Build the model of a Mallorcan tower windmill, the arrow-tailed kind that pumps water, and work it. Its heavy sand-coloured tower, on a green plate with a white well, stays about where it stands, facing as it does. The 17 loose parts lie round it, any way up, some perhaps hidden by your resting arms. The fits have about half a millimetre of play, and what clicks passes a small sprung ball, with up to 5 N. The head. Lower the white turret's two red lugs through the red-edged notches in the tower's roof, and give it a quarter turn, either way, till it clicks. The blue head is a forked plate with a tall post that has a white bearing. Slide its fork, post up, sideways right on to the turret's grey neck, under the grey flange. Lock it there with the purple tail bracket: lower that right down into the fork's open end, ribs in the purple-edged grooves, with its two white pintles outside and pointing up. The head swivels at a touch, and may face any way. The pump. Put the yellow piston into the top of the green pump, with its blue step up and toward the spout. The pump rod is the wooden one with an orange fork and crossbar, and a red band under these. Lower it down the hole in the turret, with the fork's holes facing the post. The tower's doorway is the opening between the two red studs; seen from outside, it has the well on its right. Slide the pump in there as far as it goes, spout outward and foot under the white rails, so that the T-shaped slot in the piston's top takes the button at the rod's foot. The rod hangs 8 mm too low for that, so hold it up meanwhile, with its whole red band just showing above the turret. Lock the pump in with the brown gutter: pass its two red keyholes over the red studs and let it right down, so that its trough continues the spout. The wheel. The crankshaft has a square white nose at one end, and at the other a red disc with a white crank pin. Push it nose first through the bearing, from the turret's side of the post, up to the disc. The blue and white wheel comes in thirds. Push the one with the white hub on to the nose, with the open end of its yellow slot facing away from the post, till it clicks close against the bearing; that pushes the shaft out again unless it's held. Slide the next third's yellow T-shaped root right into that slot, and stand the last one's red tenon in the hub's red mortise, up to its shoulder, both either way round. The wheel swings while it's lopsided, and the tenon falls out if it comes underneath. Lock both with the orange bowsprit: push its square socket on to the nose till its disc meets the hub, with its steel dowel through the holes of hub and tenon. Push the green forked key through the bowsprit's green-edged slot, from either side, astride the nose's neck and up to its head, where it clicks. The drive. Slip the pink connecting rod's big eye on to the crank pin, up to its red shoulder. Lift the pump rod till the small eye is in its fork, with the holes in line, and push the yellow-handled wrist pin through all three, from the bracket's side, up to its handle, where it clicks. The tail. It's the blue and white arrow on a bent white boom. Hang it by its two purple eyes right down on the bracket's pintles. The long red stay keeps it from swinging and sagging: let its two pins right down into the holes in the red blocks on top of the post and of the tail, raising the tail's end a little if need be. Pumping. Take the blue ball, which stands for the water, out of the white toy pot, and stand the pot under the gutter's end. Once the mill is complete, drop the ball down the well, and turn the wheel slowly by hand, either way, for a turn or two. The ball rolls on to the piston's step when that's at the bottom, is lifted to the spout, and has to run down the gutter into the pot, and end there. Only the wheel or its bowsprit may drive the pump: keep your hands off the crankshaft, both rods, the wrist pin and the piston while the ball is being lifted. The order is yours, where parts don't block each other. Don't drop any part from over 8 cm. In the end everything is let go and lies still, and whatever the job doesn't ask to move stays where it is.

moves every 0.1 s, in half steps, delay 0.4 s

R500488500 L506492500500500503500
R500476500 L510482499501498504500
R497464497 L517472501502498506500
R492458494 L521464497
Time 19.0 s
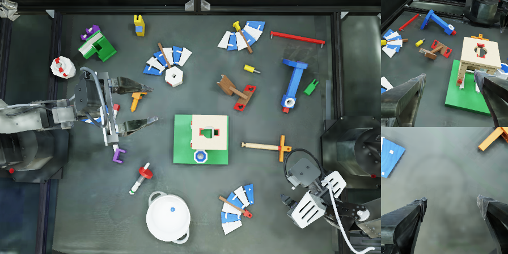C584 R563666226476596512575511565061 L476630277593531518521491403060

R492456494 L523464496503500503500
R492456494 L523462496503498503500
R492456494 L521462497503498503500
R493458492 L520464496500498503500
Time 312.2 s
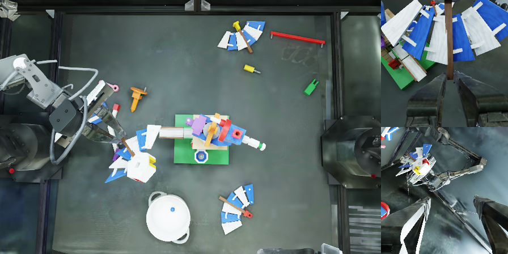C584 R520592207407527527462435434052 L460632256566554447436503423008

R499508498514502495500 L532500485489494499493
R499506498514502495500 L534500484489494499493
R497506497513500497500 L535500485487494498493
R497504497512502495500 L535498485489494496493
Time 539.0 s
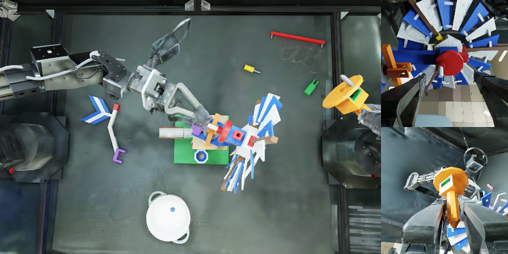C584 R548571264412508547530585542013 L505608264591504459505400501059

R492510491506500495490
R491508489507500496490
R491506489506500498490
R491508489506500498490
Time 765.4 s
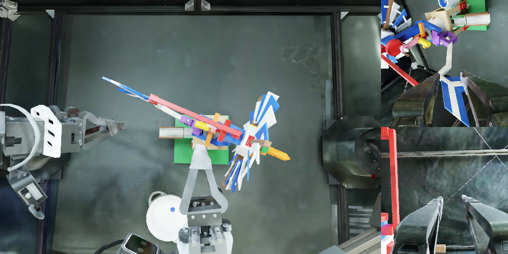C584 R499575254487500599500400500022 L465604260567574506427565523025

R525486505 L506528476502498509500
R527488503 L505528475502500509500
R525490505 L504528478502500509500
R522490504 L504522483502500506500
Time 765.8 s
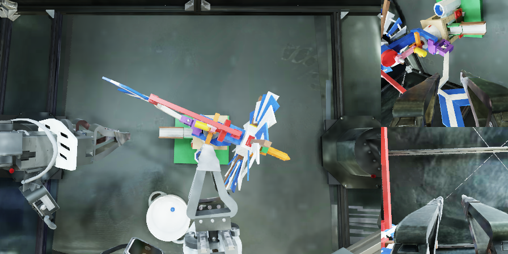C584 R502573253487500599501400500022 L467608256564577507424561521025

R515488505 L504520483502498506500
R510488505 L504522480502498506500
R510490505 L504526478502498509500
R508490506 L506524476502500509500
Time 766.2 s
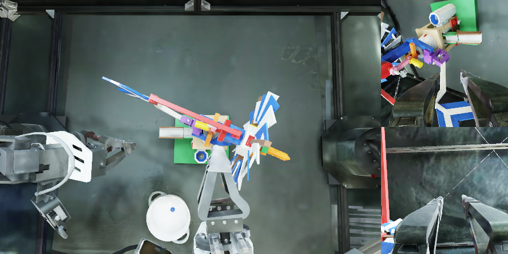C584 R505573253487499599501400500022 L468612252560580508421558520025

R510488505 L506522476502500506500
R505492503 L509518477501498504500
R503496503 L507516475501498504500
L507512481
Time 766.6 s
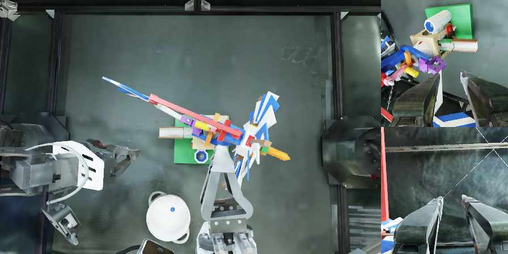C584 R505573253487500599501400500022 L469617249556582509418554518025

L510510481503500503500
L511508480503498503500
L510512475501500504500
L512510474501500504500
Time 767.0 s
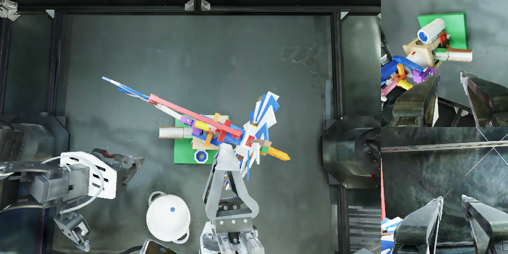C584 R506572254487500599503400500022 L470622245552585510415550517025

L510512475501498504500
L510512475501498504500
L510512475
L510506481501500502500
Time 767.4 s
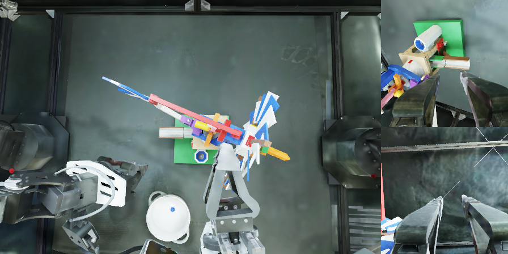C584 R506572254487500599503400500022 L471626241547587510412546515025

L510504478501500502500
L511506480500500503500
L512510474500500503500
L512512474501498504500
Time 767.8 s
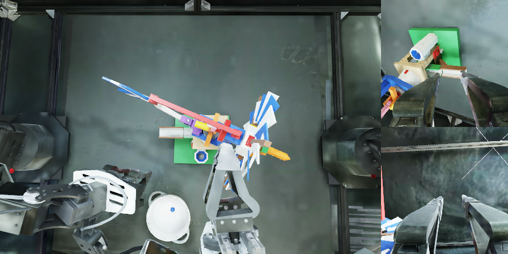C584 R506571254487500599503400500022 L472630237543589511410542514025

L510510472
L510512472500500503500
L512510474500500503500
L511506480
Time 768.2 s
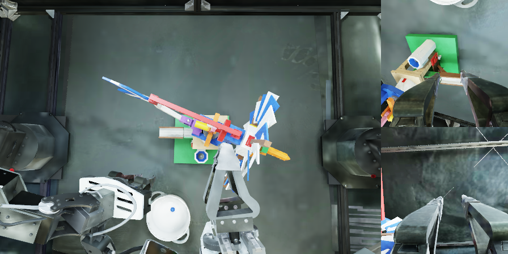C584 R506571254487500599503400500022 L473634234539591512408538512025

L509506479500500503500
L509506477500498503500
L510508472500498503500
L512510471500498503500
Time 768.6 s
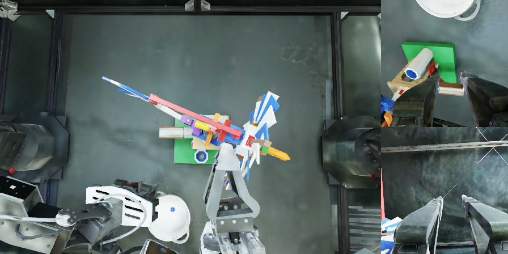C584 R506571254487500599503400500022 L474637230536592512407535511025

L510510472500500503500
L509510474500500503500
L510510472500498503500
L509504477
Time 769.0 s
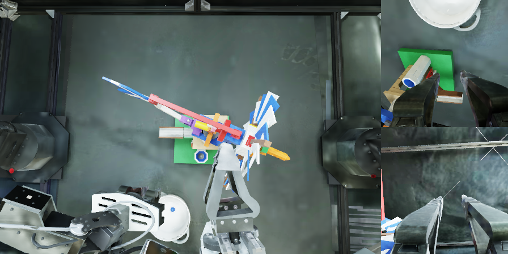C584 R506571254487500599503400500022 L476641226531594513405530509025

L510504478500500503500
L510504475498500504500
L512508474498500504500
L510510472500498503500
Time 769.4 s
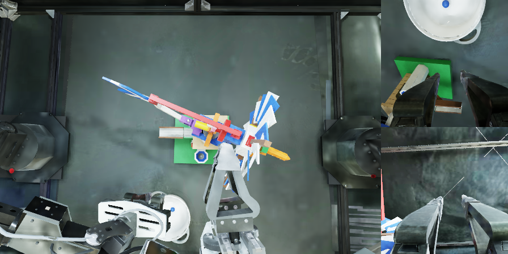C584 R506571254487500599503400500022 L477645222527595514404527507025

L509508471500498503500
L509508471500500503500
L510506472498500501500
L509502477498500501500
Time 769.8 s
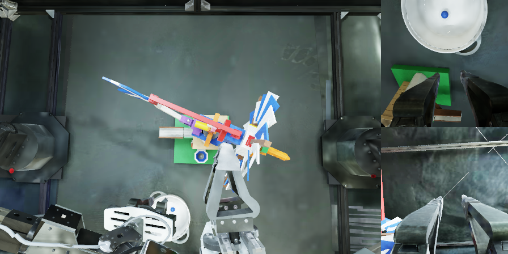C584 R506571254487500599503400500022 L478649219523596514403522505025

L509500479498500501500
L509498479
L507500481498500501500
L509498479
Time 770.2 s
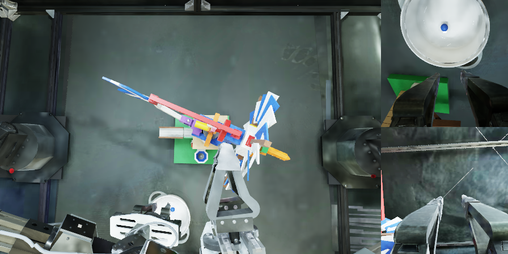C584 R506571254487500599503400500022 L479653215519597514402519504025

L508496482500500500500
L507494483
L507494483499500498500
L507494486
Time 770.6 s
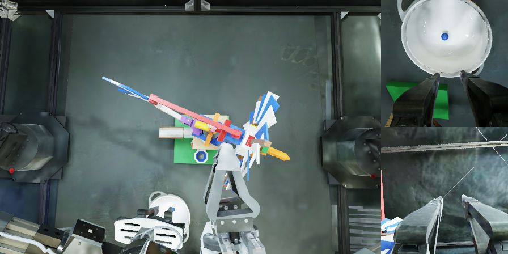C584 R506571254487500599503400500022 L480656213516598514401516503025

L507492486499500498500
L507490486
L505490488
L505488488499502498500
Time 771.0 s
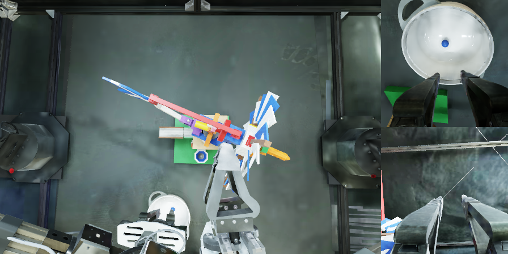C584 R506571254487500599503400500022 L481658210514598514401514502025

L506490489
L506490489
L506488489499502498500
L505488488
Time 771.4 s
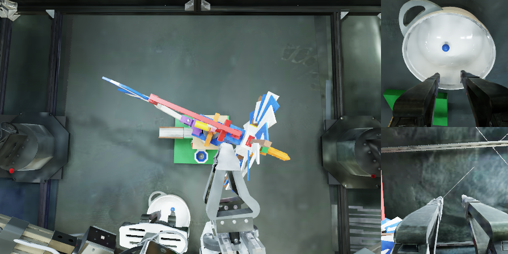C584 R506571254487500599503400500022 L481659209512598514401512501025

L505488488
L506490489
L505488488500502497500
L506488489
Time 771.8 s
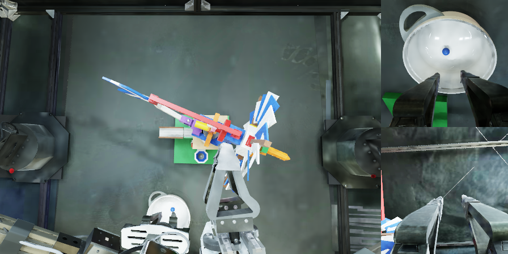C584 R506571254487500599503400500022 L481660208511598514401511500025

L505488490
L506484492
L505482493
L503482495
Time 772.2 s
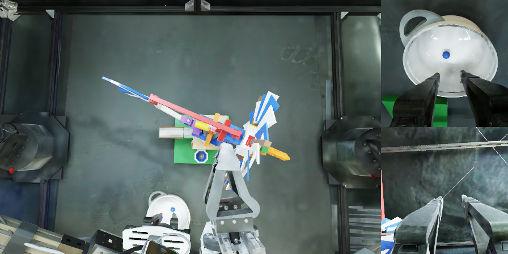C584 R506571254487500599503400500022 L482661207510598514401510500025

L505482493
L505482493
L503484495
L503486497
L503488500
L503490500
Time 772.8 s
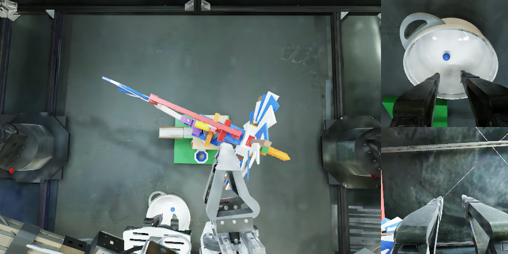C584 R506571254487500599503400500022 L482661207510598514400510501025

L501494502
hold
hold
hold
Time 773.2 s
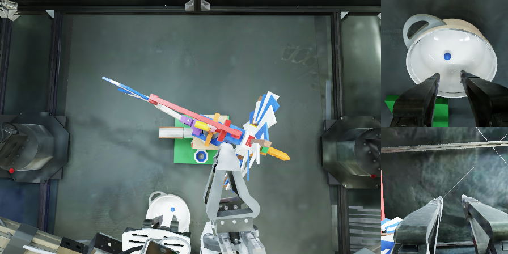C584 R506571254487500599503400500022 L482660206511598514401511501025

hold
L503522503
L504542507
L501540507
L498550513
L496554514502498506500
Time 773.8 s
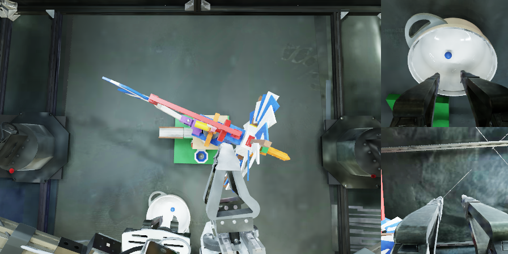C584 R506571254487500599503400500022 L482659206512598513401512501025

L496554517502496506500
L496550520502496506500
L496544517501498504500
L493542517502498506500
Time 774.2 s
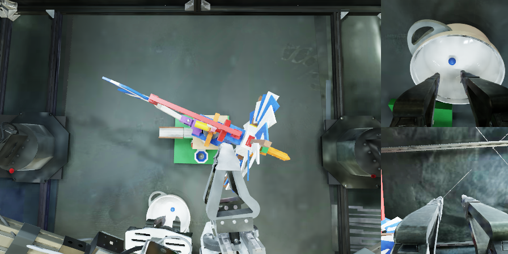C584 R506571254487500599503400500022 L484663205514598512401514502025

L492540515502498506500
L492538515502498506500
L495536515502498506500
L493536517502498506500
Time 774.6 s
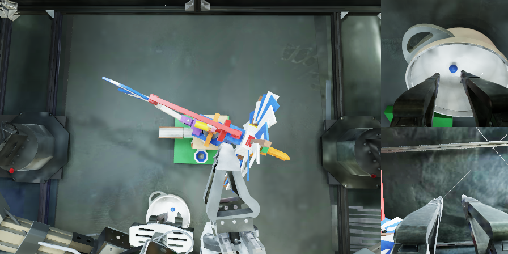C584 R506571254487500599503400500022 L484668206514598512401514502025

L492530515504498505500
L491524514504498505500
L492520512
L489522512502498506500
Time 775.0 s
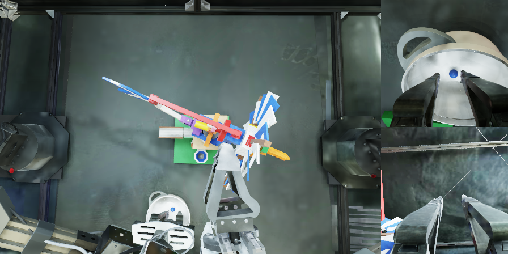C584 R506571254487500599503400500022 L485671206514598512401513502025

L489522512502498506484
L489522512502498506484
L494514511501498504491
L497510508
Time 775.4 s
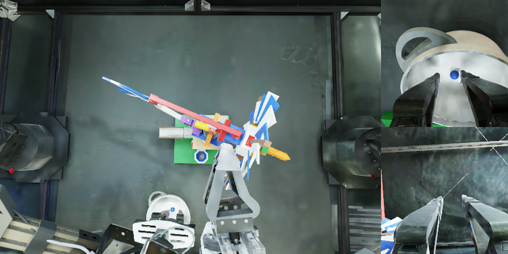C584 R506571254487500599503400500022 L485672207514598512401514502025

L498508507
L497510508
L497510505501498502489
L497508508501498502489
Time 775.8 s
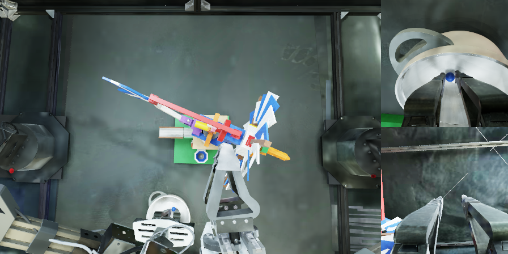C584 R506571254487500599503400500022 L484673207513598513401513502011

L497508505501498502490
L497508505
L497510505
L497508505
L497508505
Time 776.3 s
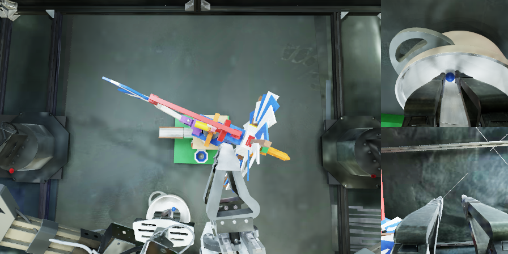C584 R506571254487500599503400500022 L484673207513598513401513501010

L497508505
L497508505
L497508505
L497508505
L497508505
L497508505
L497508505
L497508505
L497508505
L497508505
L497508505
L497510505501500502514
L495508504500500503514
L497508505500500503511
L497502503
L497502503
L496504501
L494486500
L493472498
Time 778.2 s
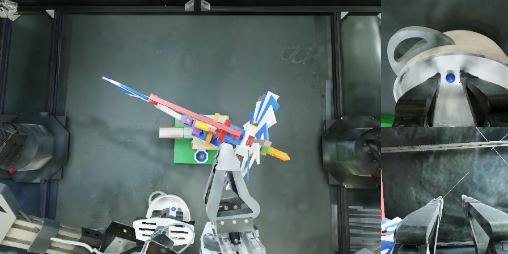C584 R506571254487500599503400500022 L484674208513598512401513501022

L492458494
L498444489
L503434482
L504432480498502494500
L504430478496502493500
L503432476496502493500
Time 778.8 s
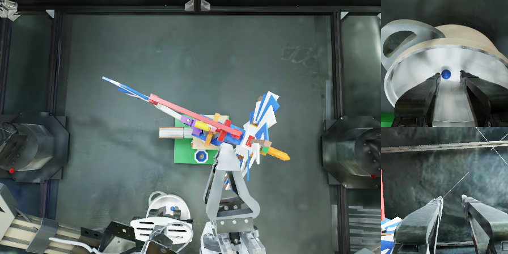C584 R506571254487500599503400500022 L482672209509599515400509500023

L504446478496504493500
L506462479496504495500
L506472482496504495500
L507474483498504494500
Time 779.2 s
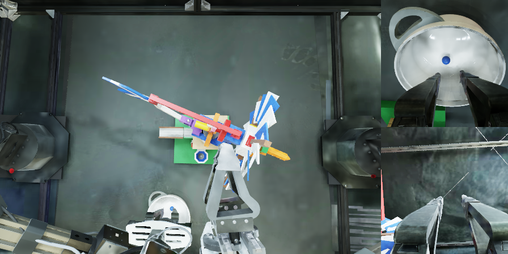C584 R506571254487500599503400500022 L481664209509598515400509499023

L507478483498504494500
L508478482498504494500
L504482486498502494500
L503488492
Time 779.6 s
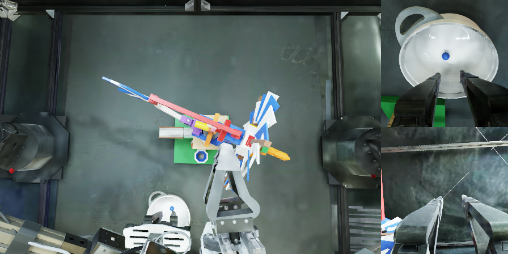C584 R506571254487500599503400500022 L481662208508599515400509499023

L500494497
hold
hold
hold
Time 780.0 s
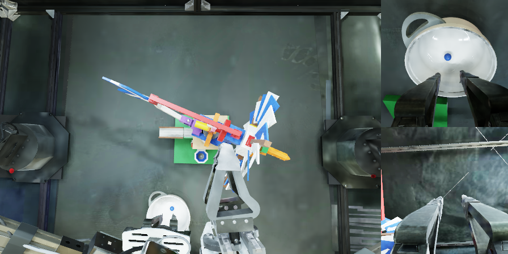C584 R506571254487500599503400500022 L482659206511598514401511500023

hold
L500500500499486498500
L500500503496470495500
L498500504496462495500
L498500507496460495500
L499522508497476497500
L504542510499490498500
